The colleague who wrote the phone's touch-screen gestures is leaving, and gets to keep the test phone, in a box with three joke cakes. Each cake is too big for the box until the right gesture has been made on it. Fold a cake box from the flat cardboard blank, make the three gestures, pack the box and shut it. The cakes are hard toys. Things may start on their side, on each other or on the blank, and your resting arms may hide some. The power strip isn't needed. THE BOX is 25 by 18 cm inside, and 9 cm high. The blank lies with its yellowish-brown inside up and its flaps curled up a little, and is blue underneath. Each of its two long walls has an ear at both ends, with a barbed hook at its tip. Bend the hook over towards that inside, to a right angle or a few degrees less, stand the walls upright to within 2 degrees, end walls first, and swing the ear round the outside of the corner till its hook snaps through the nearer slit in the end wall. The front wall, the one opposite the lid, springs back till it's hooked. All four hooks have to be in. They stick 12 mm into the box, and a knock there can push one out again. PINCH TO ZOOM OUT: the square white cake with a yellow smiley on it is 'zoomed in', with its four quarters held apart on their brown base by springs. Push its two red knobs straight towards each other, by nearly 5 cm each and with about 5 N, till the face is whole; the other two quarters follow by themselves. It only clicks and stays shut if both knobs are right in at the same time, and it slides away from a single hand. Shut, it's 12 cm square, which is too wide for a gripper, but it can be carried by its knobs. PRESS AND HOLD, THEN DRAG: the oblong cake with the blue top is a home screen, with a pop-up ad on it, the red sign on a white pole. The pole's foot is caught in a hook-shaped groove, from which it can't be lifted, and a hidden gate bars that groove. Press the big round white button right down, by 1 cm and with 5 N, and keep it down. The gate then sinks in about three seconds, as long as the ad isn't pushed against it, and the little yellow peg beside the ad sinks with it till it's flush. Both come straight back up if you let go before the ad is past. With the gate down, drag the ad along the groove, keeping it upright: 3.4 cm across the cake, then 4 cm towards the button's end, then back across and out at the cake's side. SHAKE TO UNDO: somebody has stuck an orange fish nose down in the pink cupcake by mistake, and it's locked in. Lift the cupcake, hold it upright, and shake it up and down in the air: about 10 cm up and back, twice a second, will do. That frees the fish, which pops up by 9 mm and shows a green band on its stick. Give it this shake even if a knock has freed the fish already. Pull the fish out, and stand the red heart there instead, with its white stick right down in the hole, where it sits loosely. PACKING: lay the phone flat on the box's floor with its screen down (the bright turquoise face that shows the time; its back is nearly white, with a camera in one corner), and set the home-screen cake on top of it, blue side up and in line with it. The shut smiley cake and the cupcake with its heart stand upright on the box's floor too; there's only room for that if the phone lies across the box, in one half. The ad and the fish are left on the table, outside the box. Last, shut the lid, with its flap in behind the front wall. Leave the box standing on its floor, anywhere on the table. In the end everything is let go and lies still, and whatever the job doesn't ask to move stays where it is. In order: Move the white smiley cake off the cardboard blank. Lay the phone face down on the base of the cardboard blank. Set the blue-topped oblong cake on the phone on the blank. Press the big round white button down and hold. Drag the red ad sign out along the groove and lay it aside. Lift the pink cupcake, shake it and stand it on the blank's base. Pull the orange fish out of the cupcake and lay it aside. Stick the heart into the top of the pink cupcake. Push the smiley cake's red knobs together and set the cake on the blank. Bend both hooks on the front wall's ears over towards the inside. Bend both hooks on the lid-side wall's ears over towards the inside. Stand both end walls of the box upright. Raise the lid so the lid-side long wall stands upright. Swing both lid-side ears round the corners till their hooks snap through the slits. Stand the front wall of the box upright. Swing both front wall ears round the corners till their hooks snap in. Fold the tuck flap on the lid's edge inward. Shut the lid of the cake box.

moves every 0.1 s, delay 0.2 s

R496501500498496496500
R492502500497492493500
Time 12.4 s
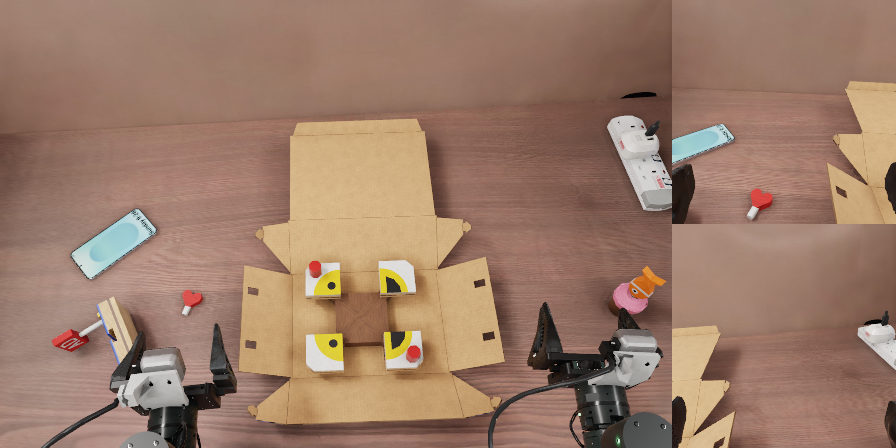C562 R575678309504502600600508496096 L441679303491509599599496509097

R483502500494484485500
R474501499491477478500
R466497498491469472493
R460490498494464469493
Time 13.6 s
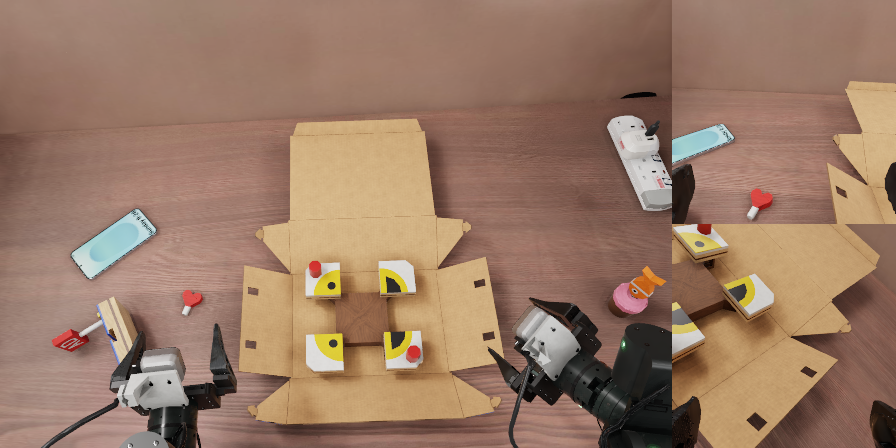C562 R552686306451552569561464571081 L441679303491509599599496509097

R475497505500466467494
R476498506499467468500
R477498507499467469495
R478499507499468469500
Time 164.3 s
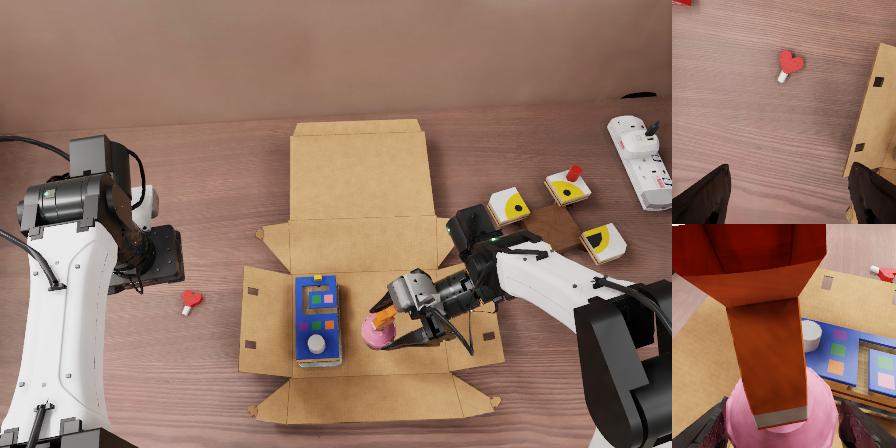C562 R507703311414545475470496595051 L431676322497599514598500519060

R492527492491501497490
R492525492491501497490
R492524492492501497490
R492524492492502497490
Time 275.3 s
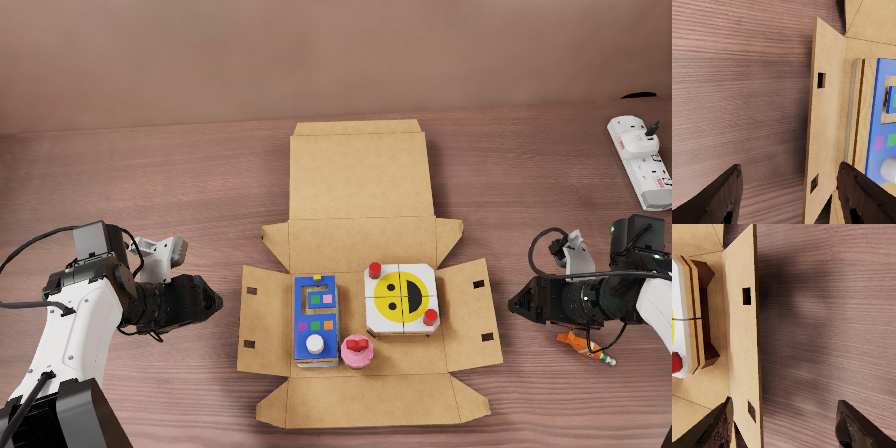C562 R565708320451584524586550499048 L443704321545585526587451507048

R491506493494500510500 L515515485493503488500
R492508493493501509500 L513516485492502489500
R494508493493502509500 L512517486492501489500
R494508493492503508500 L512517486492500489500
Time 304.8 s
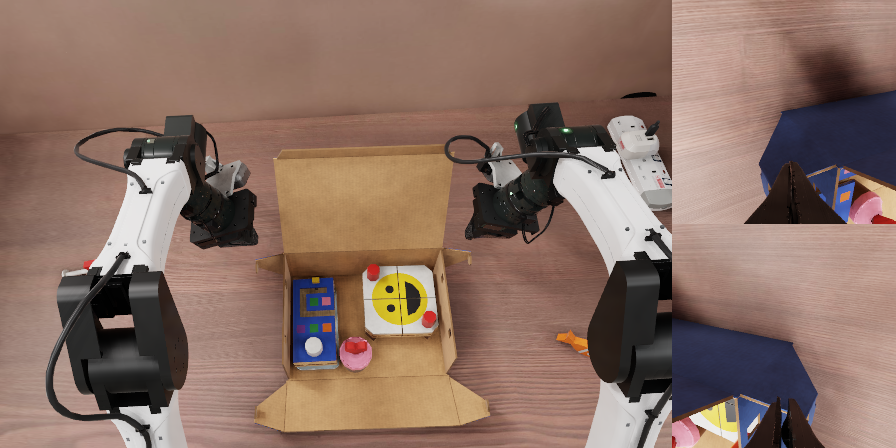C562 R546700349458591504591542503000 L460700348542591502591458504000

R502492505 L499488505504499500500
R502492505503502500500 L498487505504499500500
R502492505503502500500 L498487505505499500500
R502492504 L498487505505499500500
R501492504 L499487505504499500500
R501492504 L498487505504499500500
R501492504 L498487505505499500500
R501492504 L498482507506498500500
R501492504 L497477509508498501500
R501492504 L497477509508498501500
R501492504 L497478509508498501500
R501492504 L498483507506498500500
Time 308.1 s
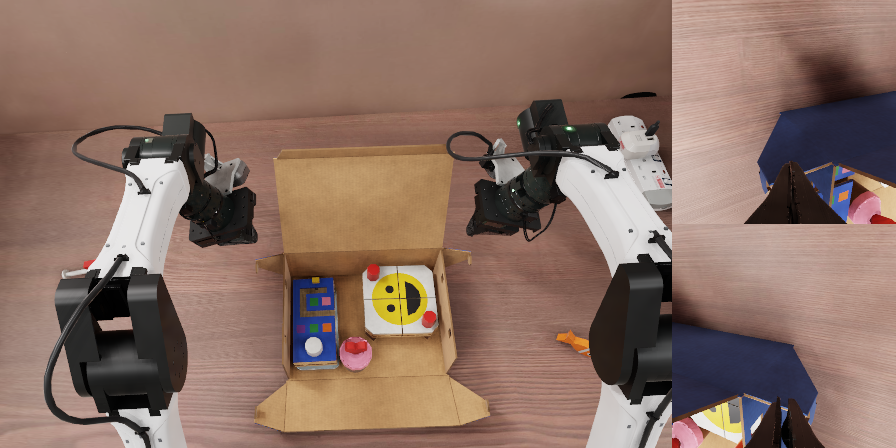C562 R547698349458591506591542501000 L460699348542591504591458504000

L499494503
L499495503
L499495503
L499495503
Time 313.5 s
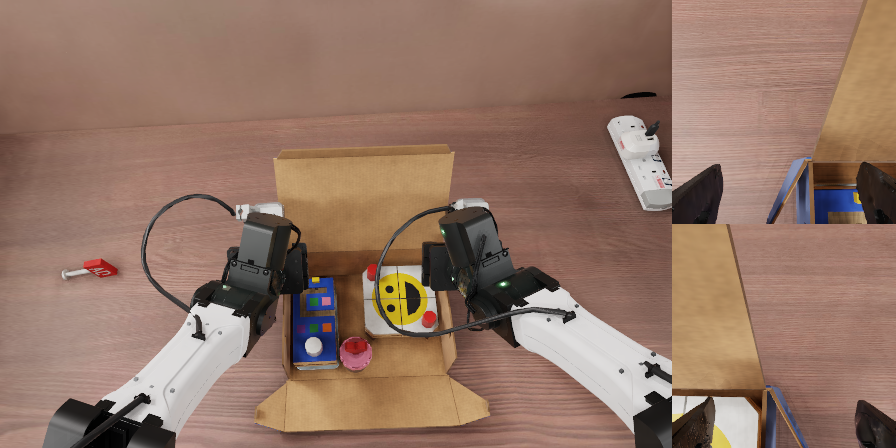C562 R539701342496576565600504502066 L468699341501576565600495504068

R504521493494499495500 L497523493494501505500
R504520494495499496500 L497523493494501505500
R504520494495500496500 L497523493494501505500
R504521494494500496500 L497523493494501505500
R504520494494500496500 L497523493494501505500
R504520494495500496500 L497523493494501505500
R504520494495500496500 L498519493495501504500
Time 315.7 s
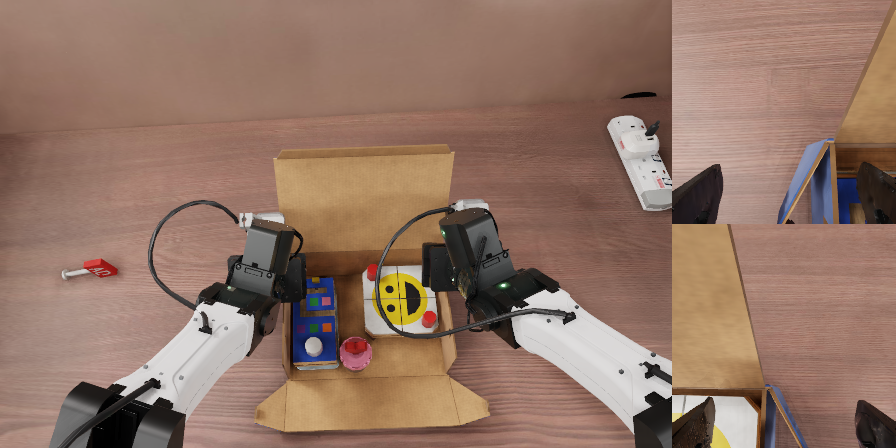C562 R539701341496576565600504502066 L467706339497580560600500504068

R500503500
R500503500 L501499501
R500503500
R500503500
R500503500
R500503500
R500503500
R500503500
R500503500
R500503500
R500503500
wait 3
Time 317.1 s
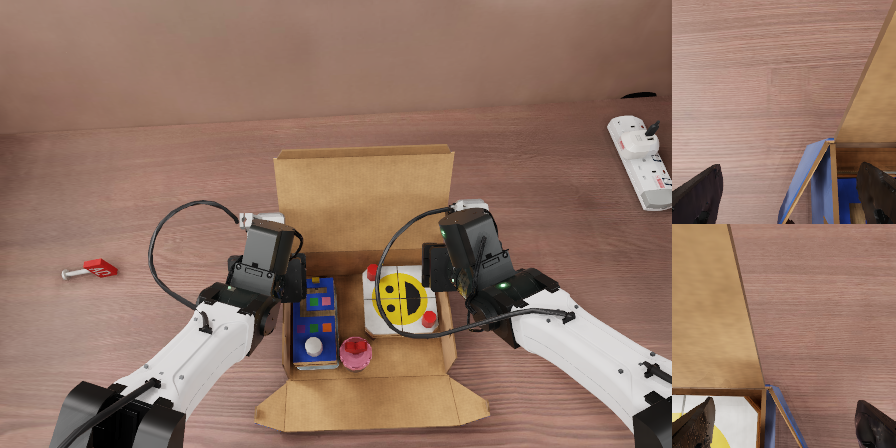C562 R539701341496576565600503502066 L467706339497580560600500504068

hold
R501505498499500499500
R503515495496500497500
R505519493495500496500
R504516494496500496500
R504510494497500497500
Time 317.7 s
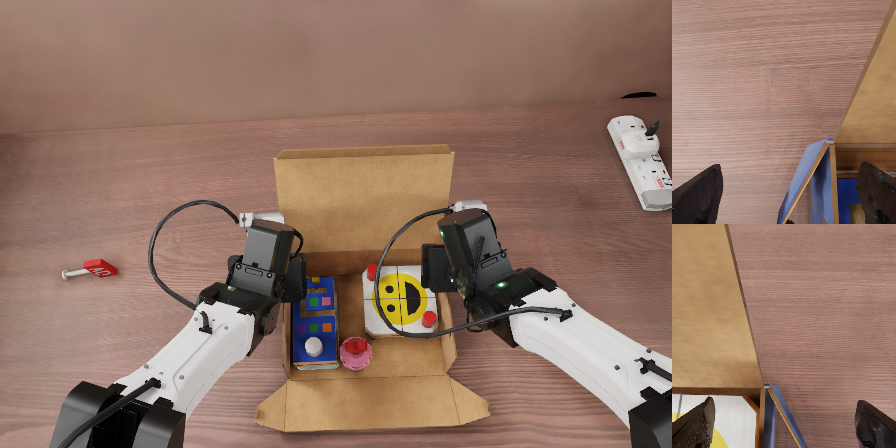C562 R539703341496577564600503502066 L467706339497580560600500504068

R504507494498500497500
R503506495498499497500
R504506495498499497500
R503506495498499498500
R503506495
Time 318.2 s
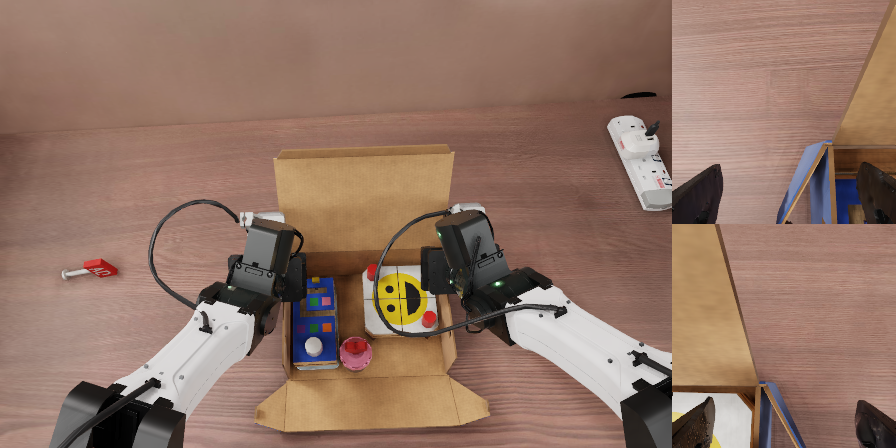C562 R539705341497578563600502502066 L467706339498580560600500504068

R503506495
R503506495
R503506495
R503506495
R503506495
R502504496
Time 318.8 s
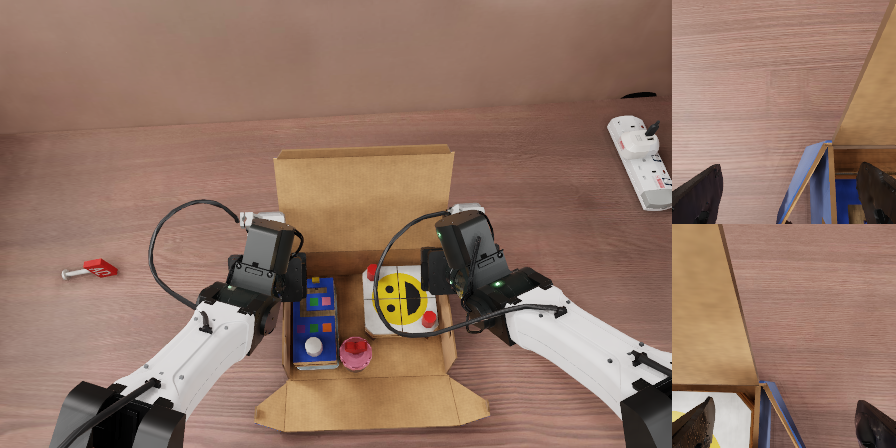C562 R539705341497578563600501503066 L467706339498580560600500504068

R502502498
R501501498
R501501498
R501501498
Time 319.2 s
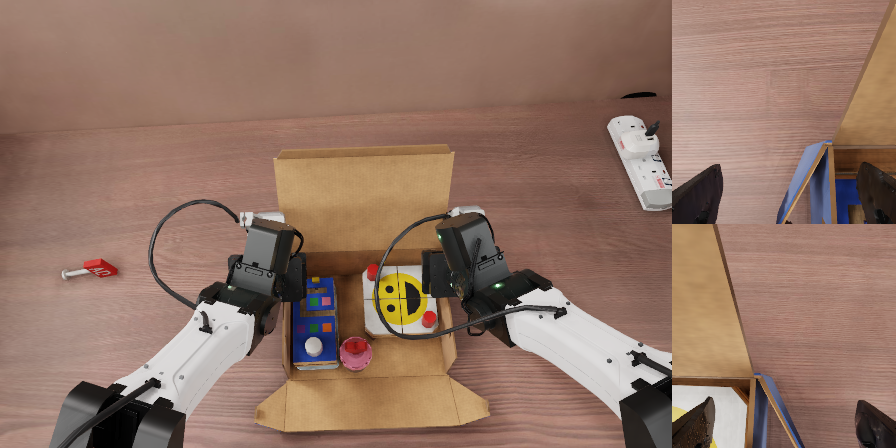C562 R539706340498579562600500503066 L467706339498580560600500504068

hold
hold
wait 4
R494499500500500500487 L506500499500500500486
R488499500501500500487 L511500499500500500486
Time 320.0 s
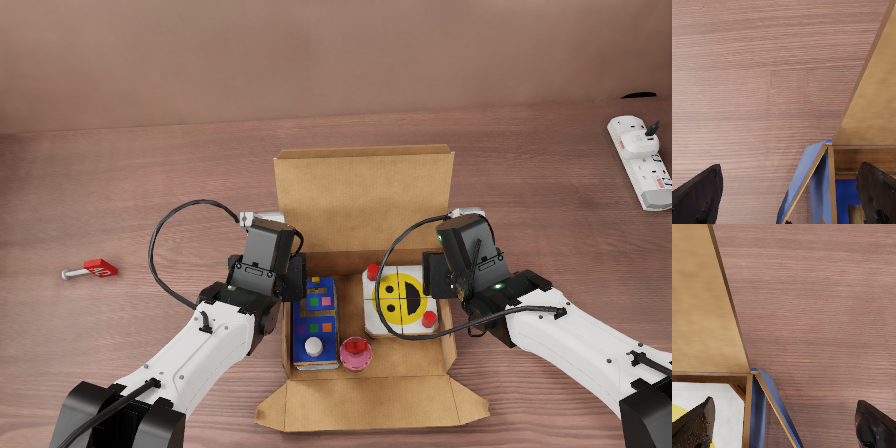C562 R540706340498579561600500503066 L467706339498580560600500504068

R486498501501501500481 L513500499500500499481
R484498502501502500487 L510501500500498499487
R488497503501502501488 L506501498500498499488
R489493505503503502494 L503501497500498500494
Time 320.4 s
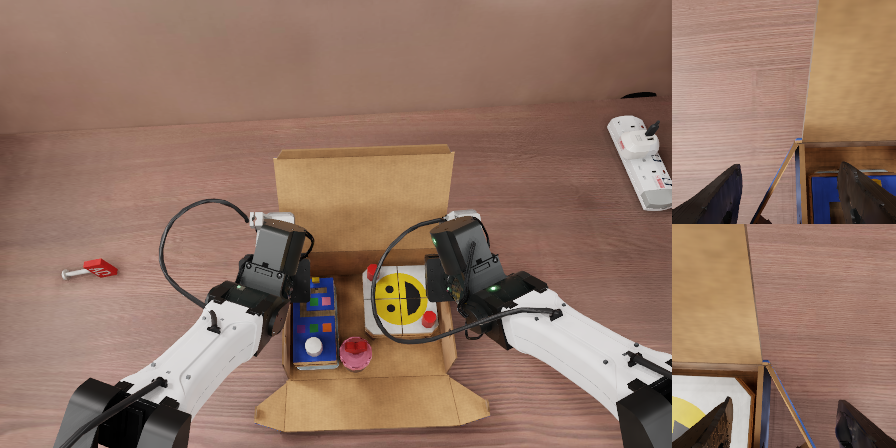C562 R538707338499580560600498504045 L470705339498580560600501502046

R489490505503502502491 L505501495500499499491
R486491503503501503493 L507501493500499498493
R485490503503500503491 L507501492499500498491
R484490502503500504494 L507502491499500498494
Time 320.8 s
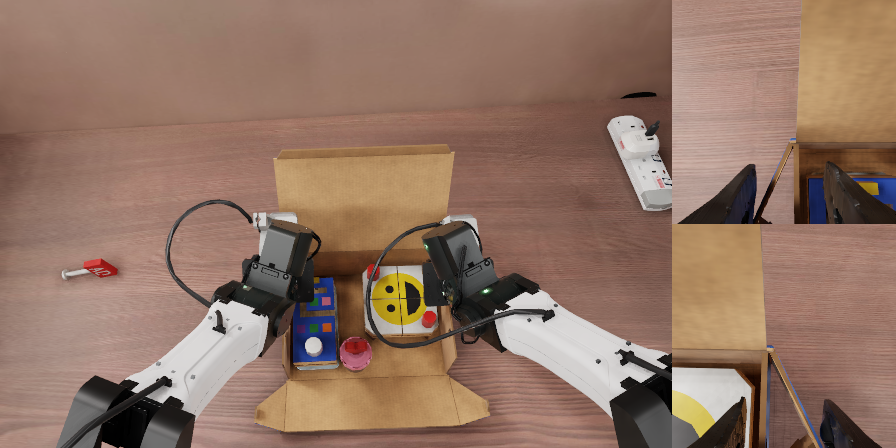C562 R538708337502580559600496502033 L471705339495579561600503504033

R487491503503500504500 L504502492499501497500
R491491504503499504500 L502502494499501497500
R491491504503499504500 L502502494499502497500
R491491504502499504500 L502502494499502497500
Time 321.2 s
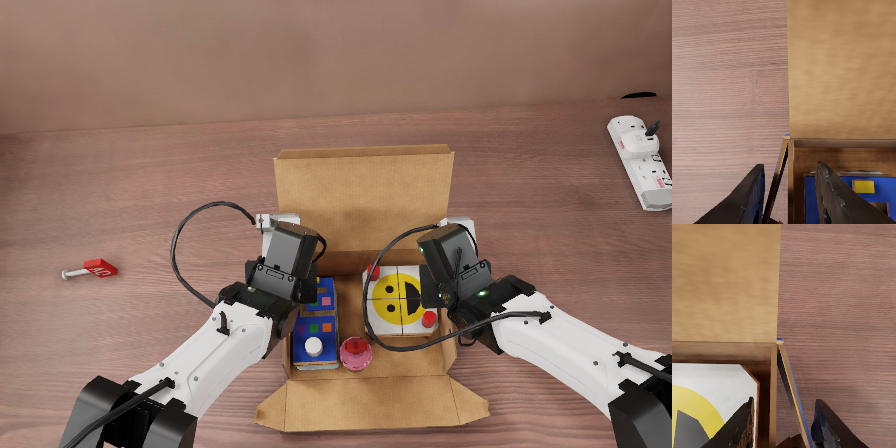C562 R537708337503580560600496502026 L471705339494579561600503505026

R491491504502499504500 L502502494499502497500
R491491504503499504500 L502503494498501497500
R491491504503499504500 L502502494499501497500
R491491504503499504500 L502502494499502497500
R491491504502499504500 L502503494498502497500
R491491504502499504500 L502503494498502497500
R491491504503499504500 L502502494499502497500
R491491504503499504500 L502502494499502497500
R491491504503499504500 L502503494498502497500
R491491504503499504500 L502503494498501497500
R491491504502499504500 L503503494499502497500
R491491504502499504500 L503503491498502496500
R491491504503499504500 L504504489497503494500
R491491504503499504500 L504504489497503494500
R491491504502499504500 L503504490498502495500
R491491504502499504500 L501503493499501498500
R491491504503499504500 L500502496499500499500
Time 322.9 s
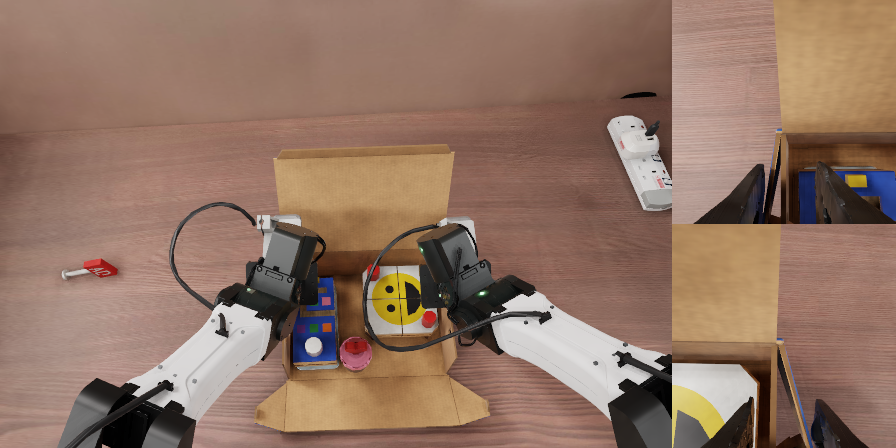C562 R537708337503580560600496502026 L472705338497579561600502503026

R491491504503499504500 L499502497
R491491504503499504500 L498502497
R491491504502499504500 L498502497
R491491504502499504500 L499502497
R491491504503499504500 L499502497
R491491504503499504500 L499502497
R491491504503499504500 L499502497
R491491504502499504500 L499502497
R491491504503499504500 L499502497
R491491504503499504500 L499502497
R491491504503499504500 L500502497
R491491504502499504500 L500502497
R491491504502499504500 L501501497
R491491504503499504500 L501501497
R493491504503499504482 L499501498500501499482
R495491504502499504482 L497501498500501500482
R495491504502499504482 L499501498499501499484
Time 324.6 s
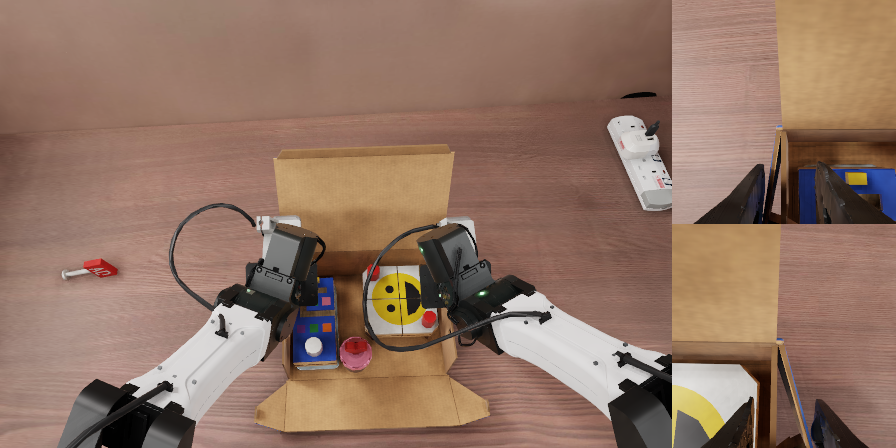C562 R537708337503580560600496502022 L472705338496580560600501504021

R493491503503499504483 L500501498500501500493
R493491503503499504483
R493491503503499504490 L500501498
R493491503502499504490 L500501498
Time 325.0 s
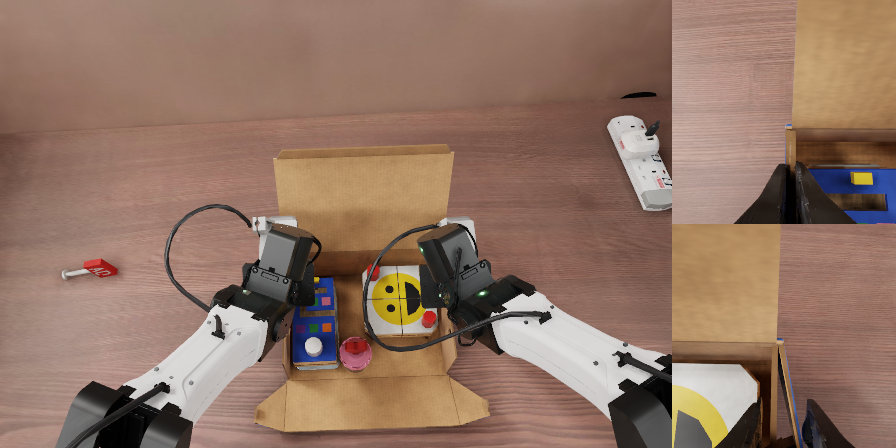C562 R537708337502580560600496502018 L471705338497580560600500504005

R493491503502499504490 L499501498
R493491503503499504490 L499501498
R493491503503499504490
R493491503503499504490 L499501498
R493491503503499504490
R493491503503499504490
R493491503502499504490
R493491503502499504490
R494491503503499504490
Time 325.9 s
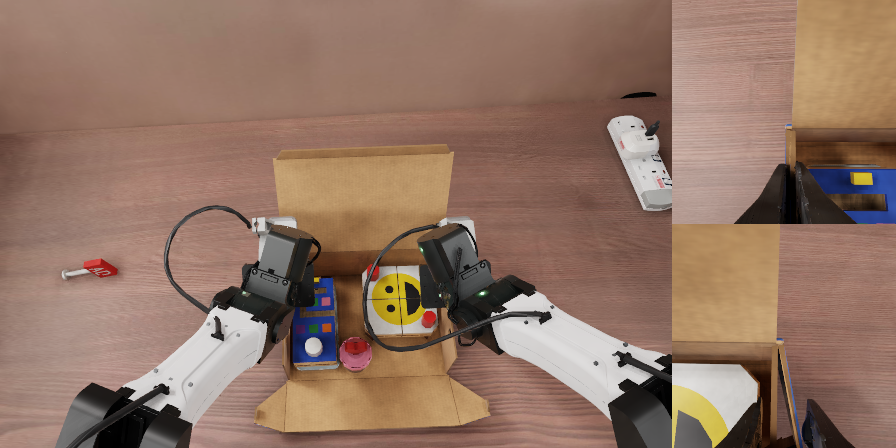C562 R537708337502580560600496502018 L471705337497579561600500504005

R494491503503499504490
R494491503502499503490
R494491503502499503490
R494491504502499503490
R494491504502499503514
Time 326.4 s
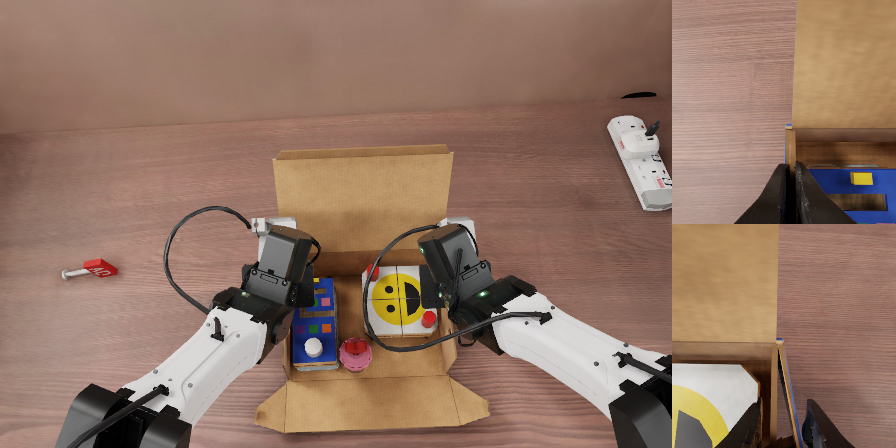C562 R537708337502580560600496502018 L471705337497579561600500504005

R494491504502499503506
R494491504503499503500
R494491504503499503500
R494491503502499503500
R495491503502499503500
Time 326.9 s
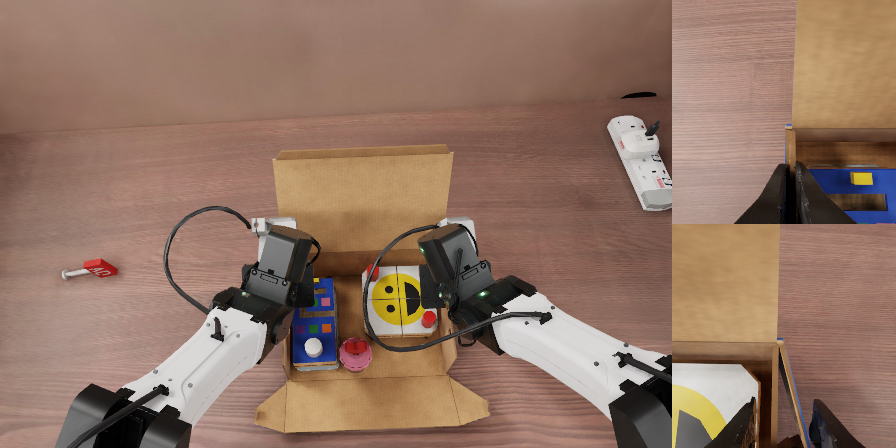C562 R537708337502580560600497502024 L471705337497579561600500504005

R495491504502499503500
R495491505503499503500
R496491507503500503500
R496491508502500503500
R496491509502499503500
R495491509503499503500
R495491509503499502500
R495491508503499502500
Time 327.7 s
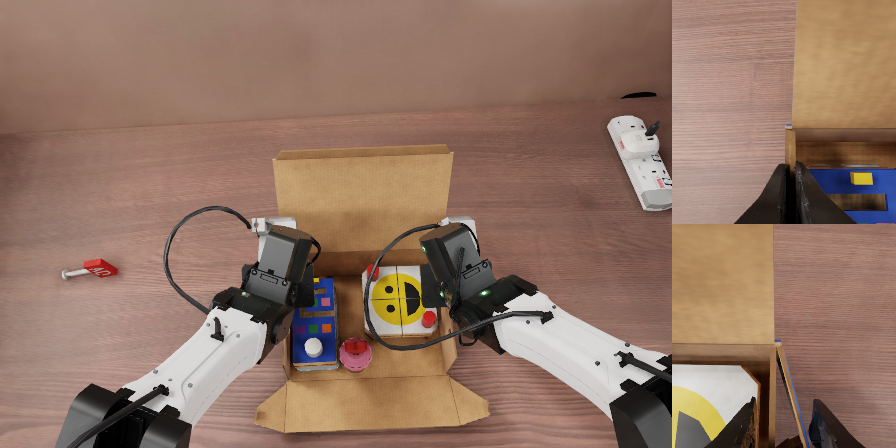C562 R537708337501580559600498502024 L471705337497579561600500504005

R495491508503499502500
R495491508503499502500
R495491508503499502500
R494491508503499502500
R494492507502499502500
R495493506
R496495505
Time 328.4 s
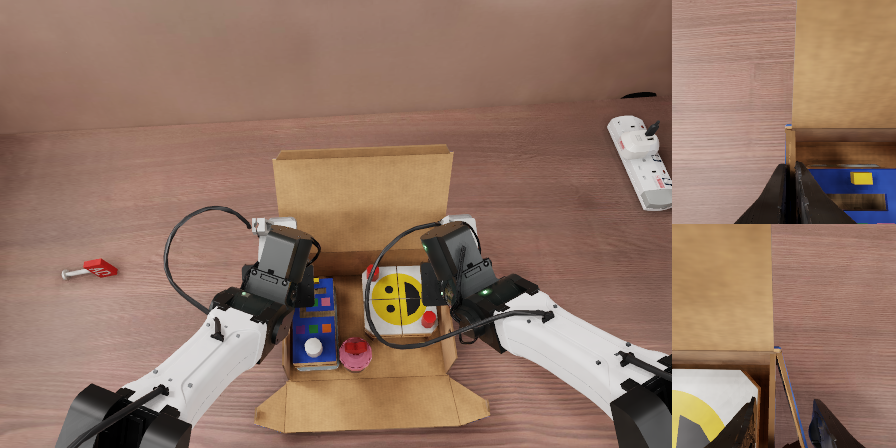C562 R537708338500580560600498502024 L471705337497579561600500504005

R497495504
R497495504
R497495504
R497495504
R496496504
R497497502
hold
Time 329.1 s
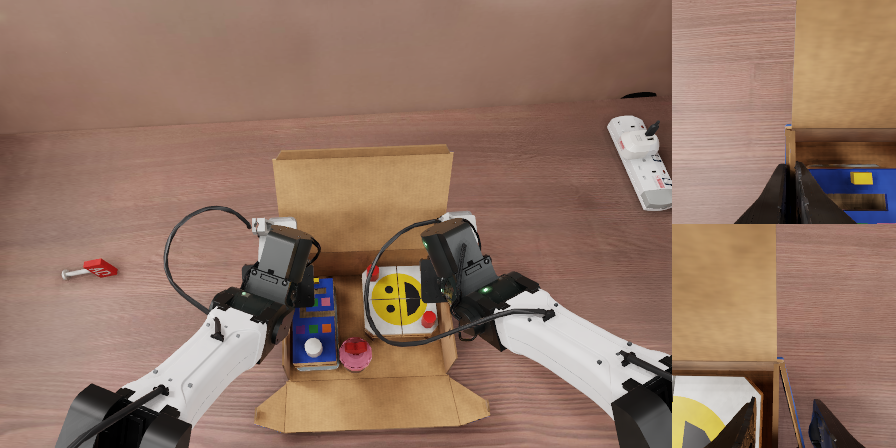C562 R537707338500579561600499502024 L471705337497579561600500504005

hold
hold
hold
R499501500500500500476
R499501500500500500476
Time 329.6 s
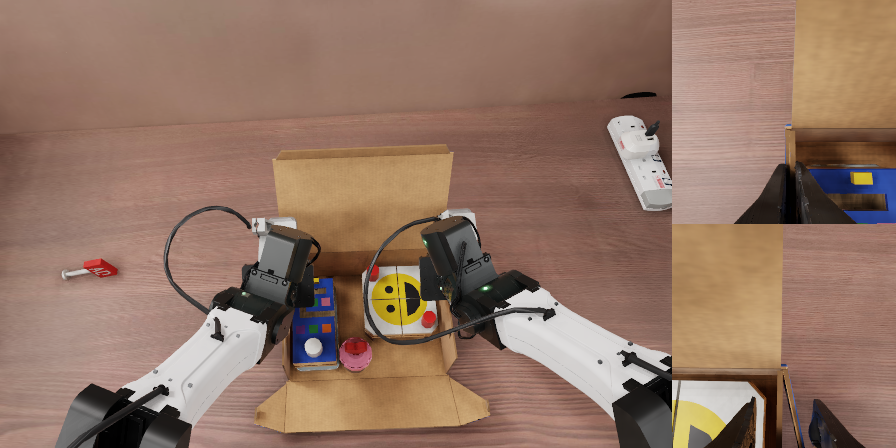C562 R536706339499579561600499502024 L471705337497579561600500504005

R499501500500500500493
R500501500500500500495
R500501500500500500495
R500501500500500500495
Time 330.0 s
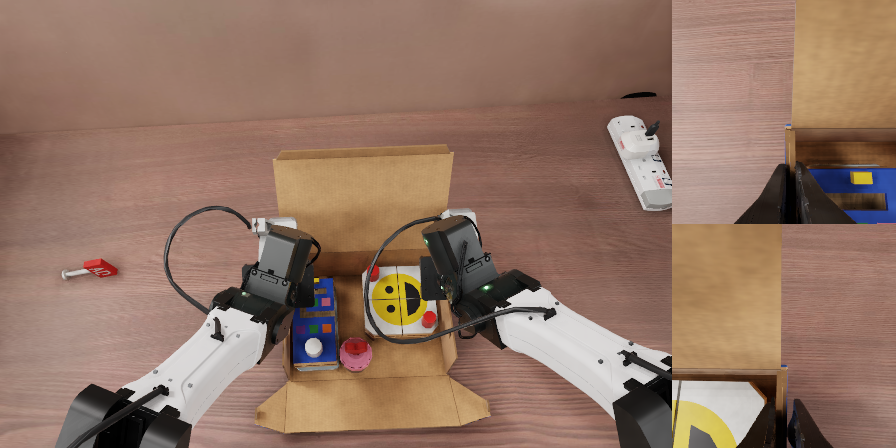C562 R536706339499579561600500502005 L471705337497579561600500504005

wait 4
R500500500 L500500500500500500526
R500499500 L500500501500500500526
L501488508501499499517
R500500500 L502474517503498497500
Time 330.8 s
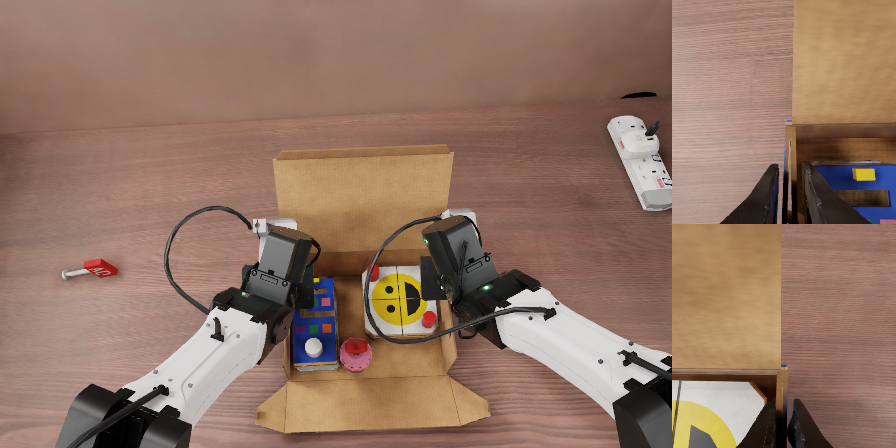C562 R536706339499579561600500502005 L471706337497580560600501503012

L505451519507498495500
L507433519510497493500
L510449485505498494495
L516468455500500495495
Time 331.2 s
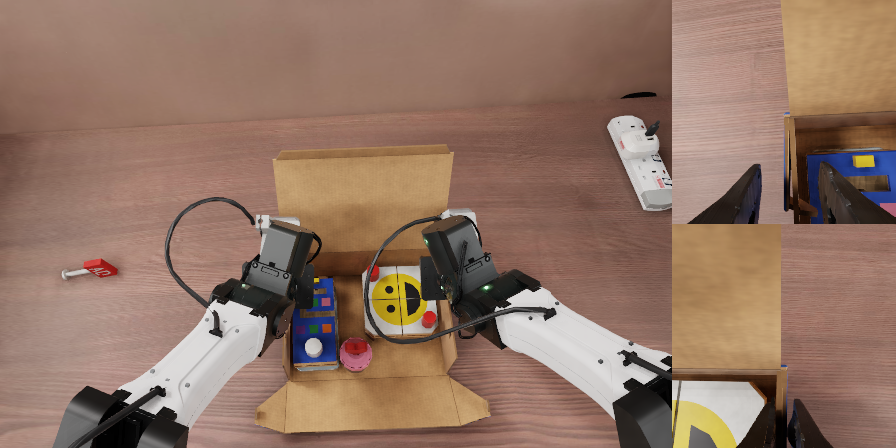C562 R536706339499579561600500502005 L471703335496583555600505500029

L519485434496501496491
L516496426494499497493
L515500429495497497491
L515502431497495496494
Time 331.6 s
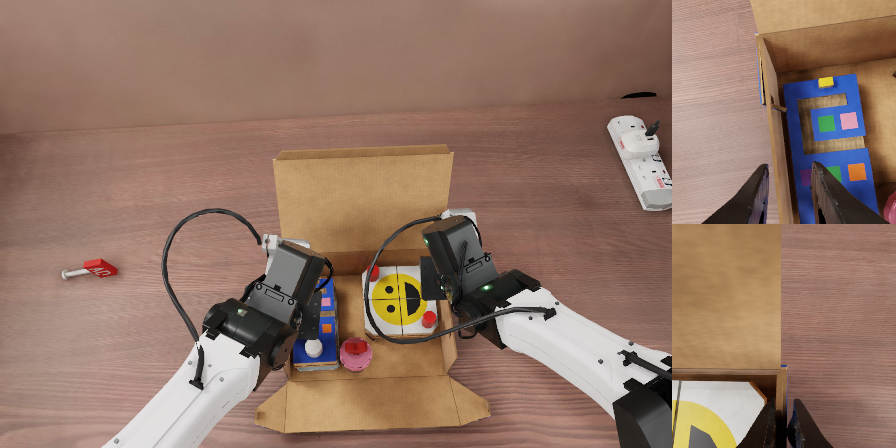C562 R536706339499579561600500502005 L475697317500587549599505491021

L515510433497494495493
L514515433496493495495
L513518440496492495500
L513518446496491494500
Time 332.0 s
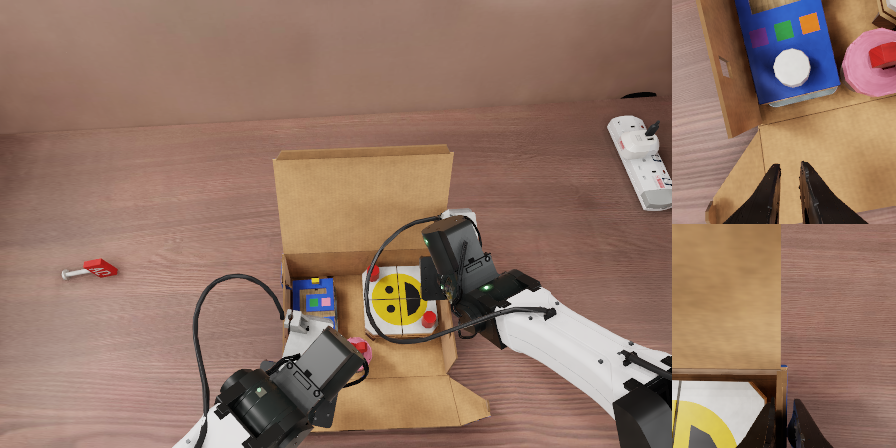C562 R536706339499579561600500502005 L481701289501592538598507481009

L512522464499489494493
L511526478501488494493
L506532492504488496500
L501535500506489498500
